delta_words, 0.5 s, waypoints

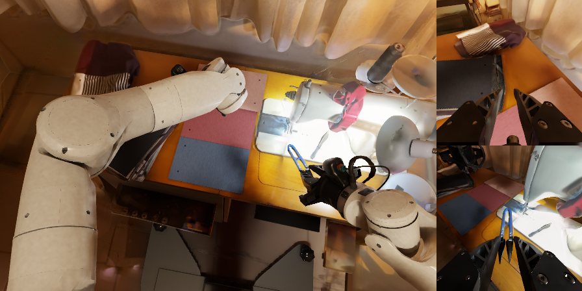R 211 703 231, -32 71 63, 89 0 46, 26. L -119 735 463, -48 78 41, 62 -3 79, 22. Camera 800, -1 92 40, 100 1 0

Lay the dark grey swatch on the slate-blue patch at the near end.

R right 0 close 26 L left 68 down 13 near 12 ccw 5 tipleft 1 open 1
